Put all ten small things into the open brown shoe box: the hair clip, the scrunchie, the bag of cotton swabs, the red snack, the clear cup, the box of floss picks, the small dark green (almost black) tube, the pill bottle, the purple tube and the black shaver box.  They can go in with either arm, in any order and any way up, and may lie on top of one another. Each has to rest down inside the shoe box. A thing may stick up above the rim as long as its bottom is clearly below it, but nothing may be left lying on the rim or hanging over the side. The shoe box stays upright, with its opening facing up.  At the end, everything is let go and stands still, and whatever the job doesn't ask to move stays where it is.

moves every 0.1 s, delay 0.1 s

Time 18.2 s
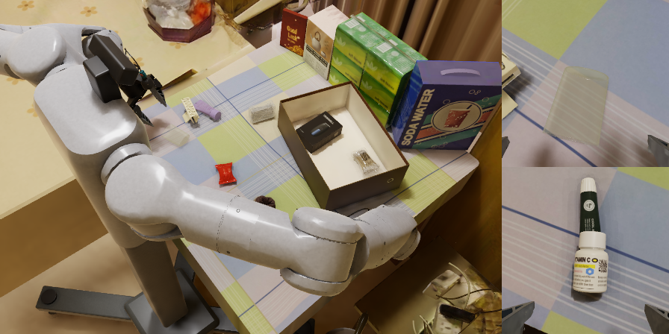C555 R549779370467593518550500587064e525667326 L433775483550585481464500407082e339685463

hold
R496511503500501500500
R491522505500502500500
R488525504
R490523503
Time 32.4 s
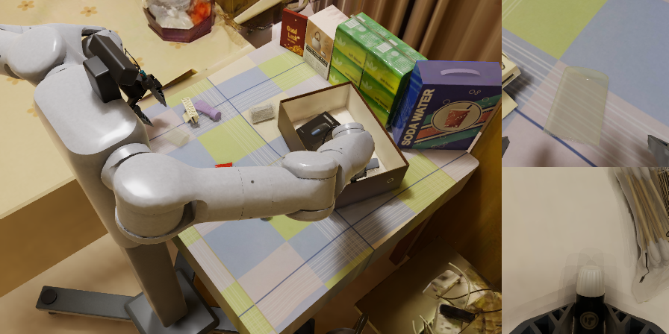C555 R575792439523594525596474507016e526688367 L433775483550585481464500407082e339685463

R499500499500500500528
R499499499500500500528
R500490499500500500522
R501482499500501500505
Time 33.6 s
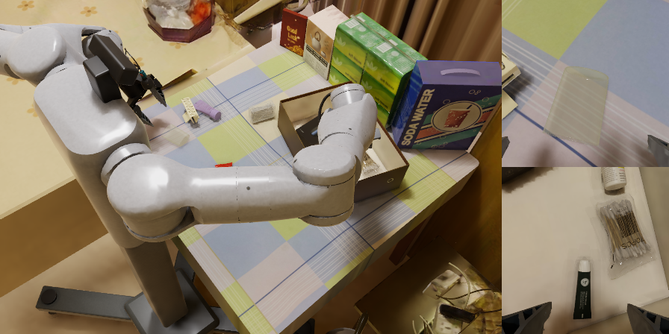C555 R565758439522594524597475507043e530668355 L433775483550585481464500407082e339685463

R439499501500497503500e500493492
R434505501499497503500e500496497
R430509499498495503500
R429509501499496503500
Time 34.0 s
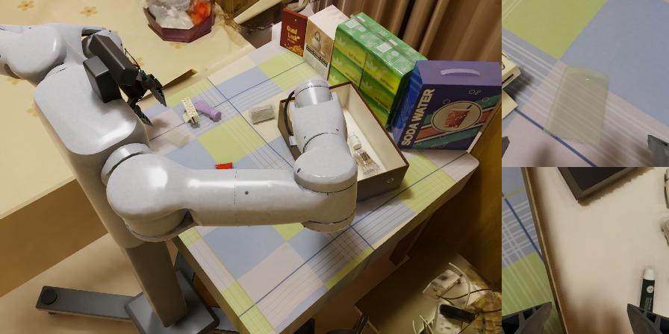C555 R540759440518595524597479511043e530667352 L433775483550585481464500407082e339685463

R426512500499496504500
R426512500499496505500e499499520
R426511500499496504500e497493528
R431508501498495501500
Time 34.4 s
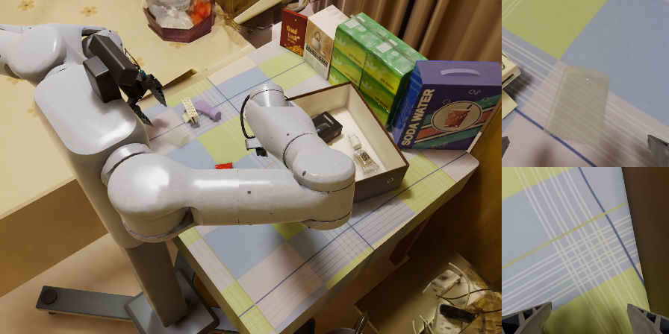C555 R511764440512596523598485514043e530671358 L433775483550585481464500407082e339685463

R431512502499495502500
R431517501499495503500
R446523500499496503500e490509536
R460527500499497502500e490511531
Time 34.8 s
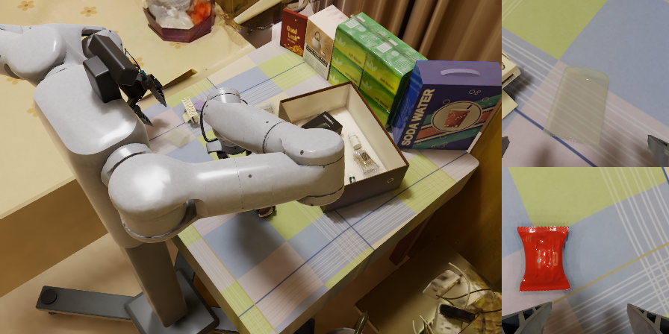C555 R486770441508597524598488518043e527674370 L433775483550585481464500407082e339685463

R481526498
R490522499
R497512498
R498504498
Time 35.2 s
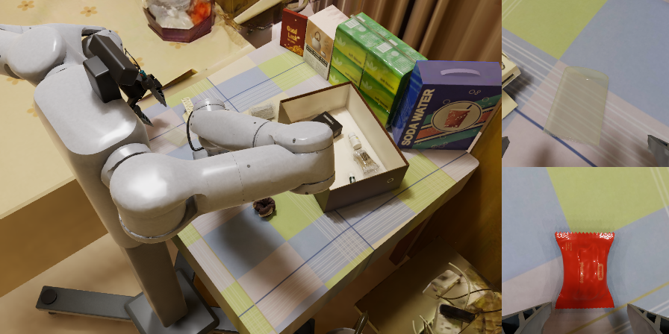C555 R482778441508597523597488519043e525678376 L433775483550585481464500407082e339685463

hold
hold
R499510503500500500518
R499519506500500500518
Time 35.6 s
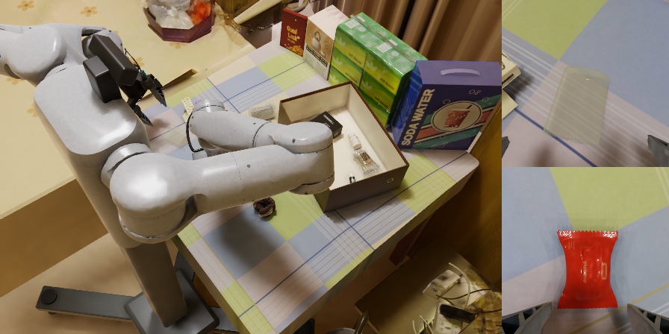C555 R482779442508597523597487519051e524679377 L433775483550585481464500407082e339685463

R499527506500500500510
R500530507
R499525504
R499517503
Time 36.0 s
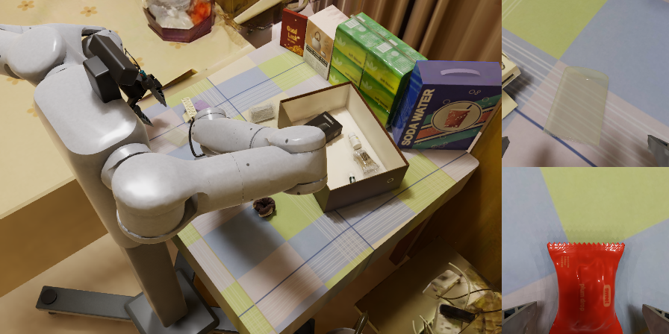C555 R482789444508597523597487519061e522685380 L433775483550585481464500407082e339685463

R499513503
R500512502
R499508501
R499503500
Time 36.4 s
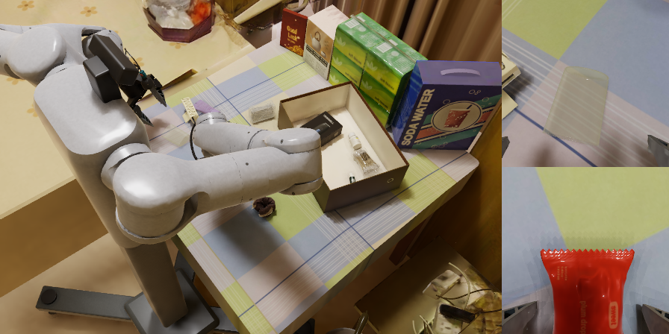C555 R482794445508597523597487519061e521687381 L433775483550585481464500407082e339685463

hold
hold
hold
R500500500500499500460
R500500500500499500460
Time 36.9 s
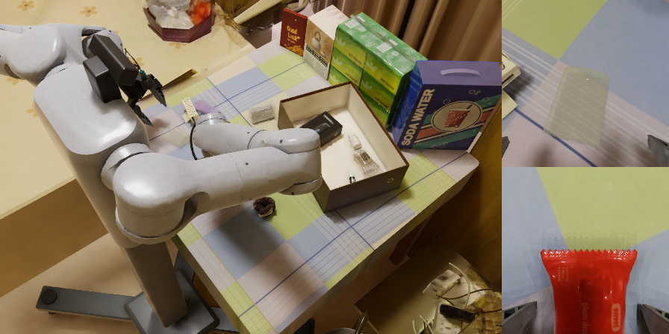C555 R482794445508597523597488520048e521688381 L433775483550585481464500407082e339685463

R500500500500500500460
R500500500500500500460
R501500500500500500460
R501500500500500500460
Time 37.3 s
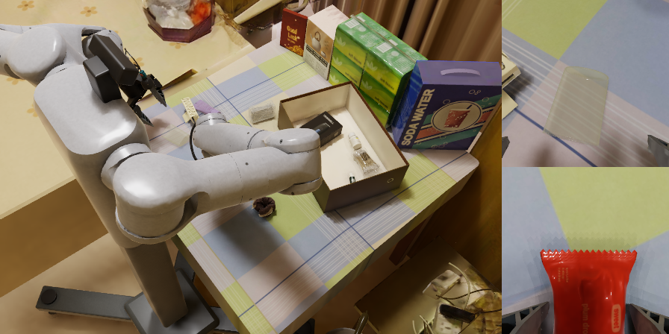C555 R482794445508597523597488520046e521687381 L433775483550585481464500407082e339685463

R505491501
R509483502
R519467505
R526455506
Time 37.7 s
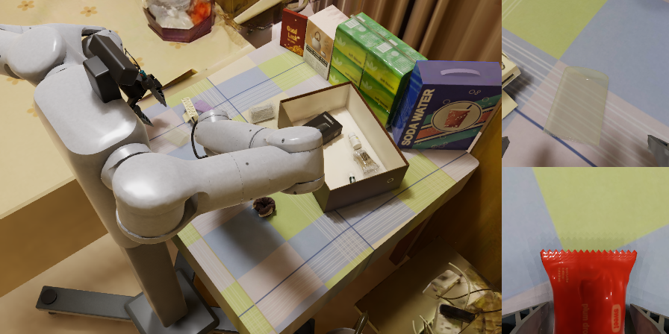C555 R484788445507597522597489521046e523682379 L433775483550585481464500407082e339685463

R535444509500507500490
R539440509499514500490
R550445507500521500490
R556453503499526500490e504463483
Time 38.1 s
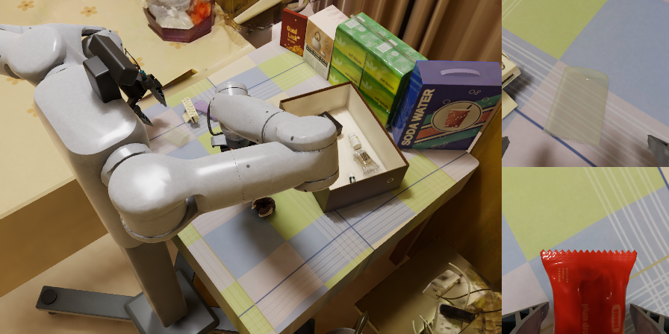C555 R498767447508598519600491503046e526670373 L433775483550585481464500407082e339685463

R564467498499531500490e502470485
R568476497499533499490
R568487491499535499490
R566491491499535498490
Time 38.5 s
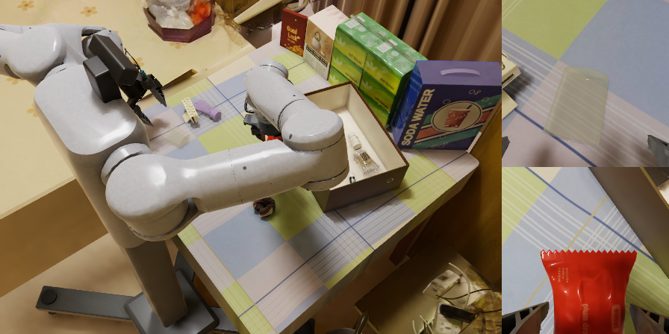C555 R523757445514598511590492458046e527662368 L433775483550585481464500407082e339685463

R564494488499534497490
R565494489500534497490
R560500489500530497490
R556507490500526497490
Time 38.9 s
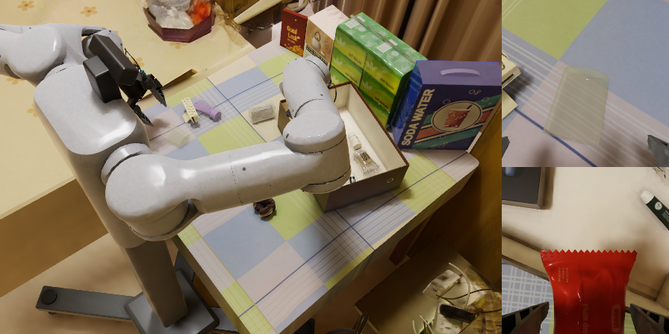C555 R548755441520598502561489421046e528663367 L433775483550585481464500407082e339685463

R541522491500521497490e501530504
R531533493500518497490e500537506
R513553495500514500490
R507563496500510500490
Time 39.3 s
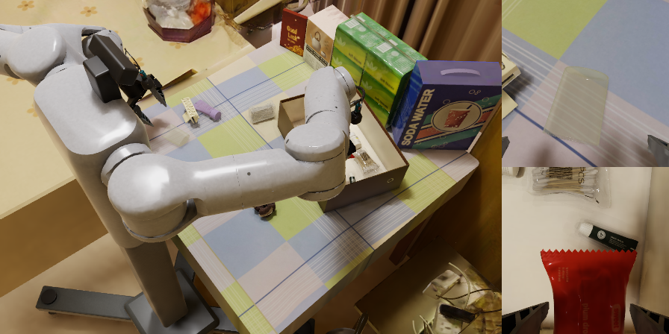C555 R563767438525597497537488408046e527674370 L433775483550585481464500407082e339685463

R498562499500505501490
R497556497e489540513
R497540499e490531509
R495529499
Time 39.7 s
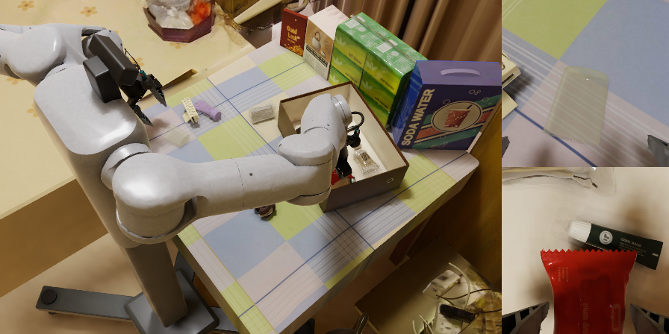C555 R563789437524597496533488406046e524686375 L433775483550585481464500407082e339685463

R497513501
R498504500
hold
hold
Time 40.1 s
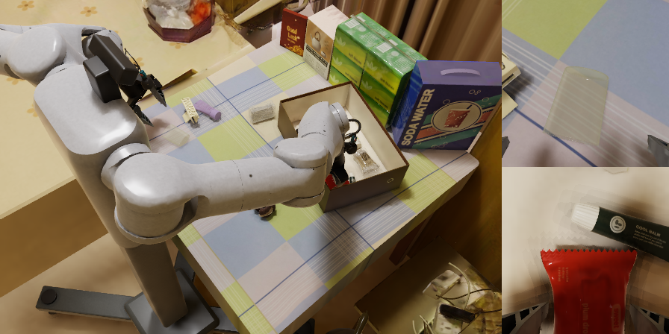C555 R562792438524597496533488406046e523689376 L433775483550585481464500407082e339685463

hold
R500499500499499500537
R500498500499500500537
R500490500500500500531
R501482501500500500511
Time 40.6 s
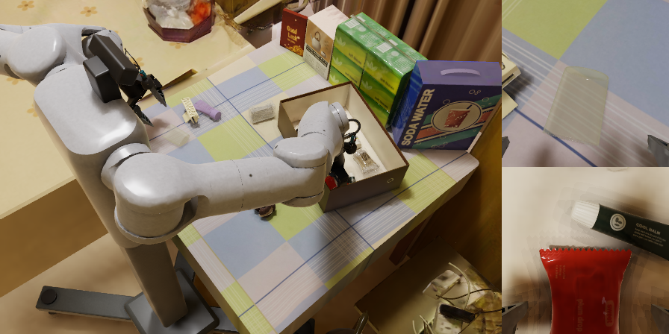C555 R561791437523597495534488407081e523688375 L433775483550585481464500407082e339685463

R502465501
R502453501
R502444501502499499500
R501441499502498499500
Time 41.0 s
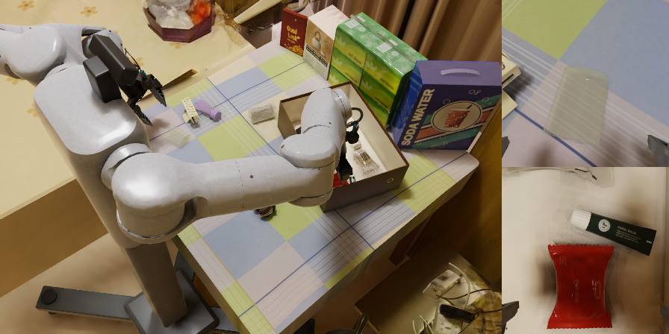C555 R561775437523597495535487407082e526681370 L433775483550585481464500407082e339685463

R494451496503496499500e509482471
R488462494503495499500e507489470
R475482487503495500500
R469492484504494500500
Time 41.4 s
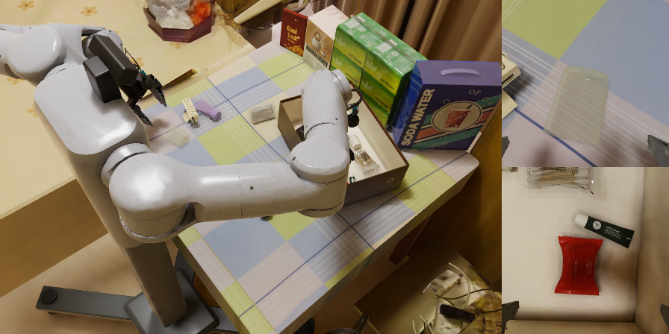C555 R555760435525597501540490409082e529675360 L433775483550585481464500407082e339685463

R459506478505490499500
R453516475505488499500
R445523471505487499500
R444525471505487499500
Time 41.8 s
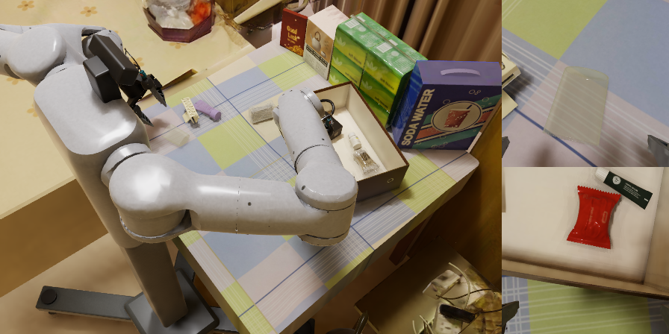C555 R538764427527595513554496416082e530675347 L433775483550585481464500407082e339685463

R442526470505488499500
R443525470504488499500
R448523473503490500500
R455520476502493500500e495518487
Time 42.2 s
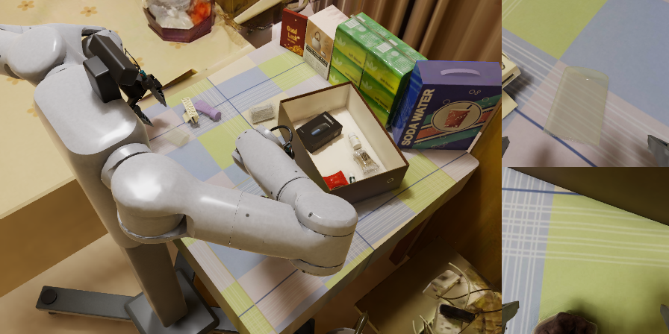C555 R517774418527593524568499426082e528680337 L433775483550585481464500407082e339685463

R467515482501496500500e496516492
R475512486
R489506493
R495502497
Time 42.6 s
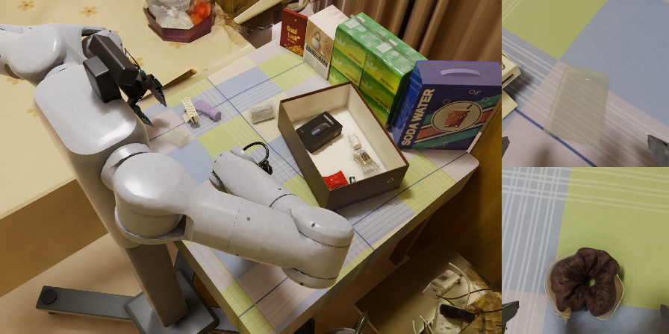C555 R507778413526593526570500429082e527684335 L433775483550585481464500407082e339685463

hold
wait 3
R501510503
R503518506
R504521507
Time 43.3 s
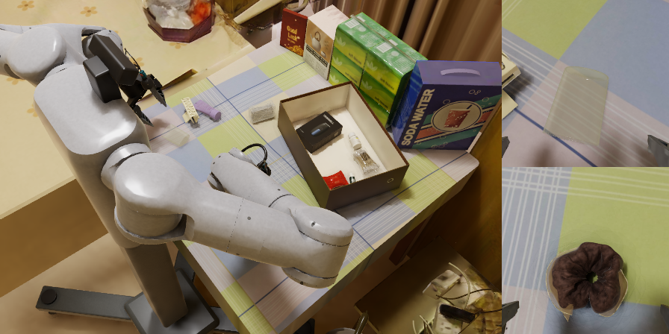C555 R507781414527593526570500429082e527686337 L433775483550585481464500407082e339685463

R504520506
R503517505
R503514503
R503512503
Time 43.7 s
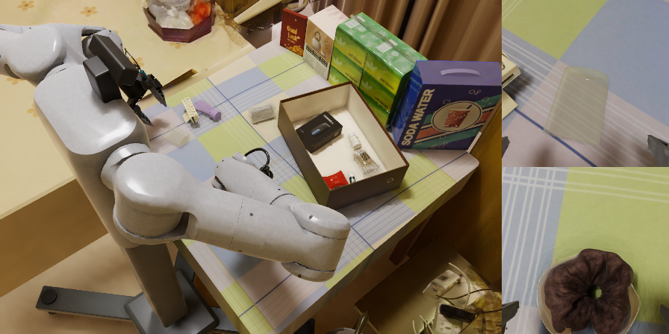C555 R509788416527593526570500429082e527689340 L433775483550585481464500407082e339685463

R503512503
R503511504
R503511504
R502507502
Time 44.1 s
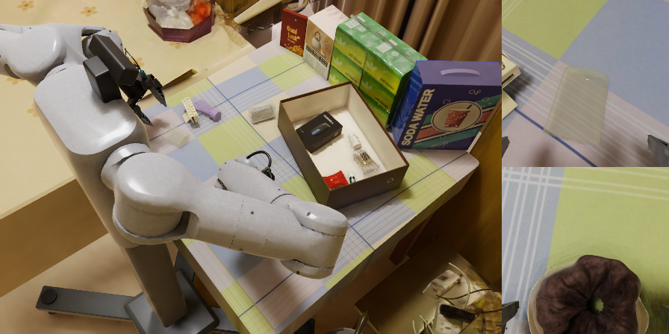C555 R510792417527593526570500429082e527691342 L433775483550585481464500407082e339685463

R500503501
hold
hold
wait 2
R500500500501500500460
